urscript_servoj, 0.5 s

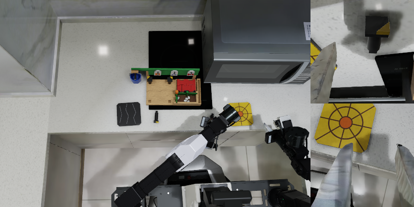R joints 10 81 -29 -12 1 -1, 302 -266 165, 76 16 -63, 20 -98 0, 40. L joints -52 147 -129 56 6 145, 337 -43 51, 28 -9 -95, 30 95 -1, 68. Camera 59 219 1336, 28 -1 -96, -3 -100 0
servoj([0.1739, 1.4190, -0.5046, -0.2144, 0.0180, -0.0152]) # right
rq_move(154) # right
servoj([-0.9137, 2.5627, -2.2444, 0.9763, 0.1092, 2.5365]) # left
rq_move(83) # left

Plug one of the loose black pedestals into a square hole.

rq_move(152) # right
servoj([-0.9159, 2.5764, -2.1416, 0.8605, 0.1089, 2.5343]) # left
rq_move(129) # left
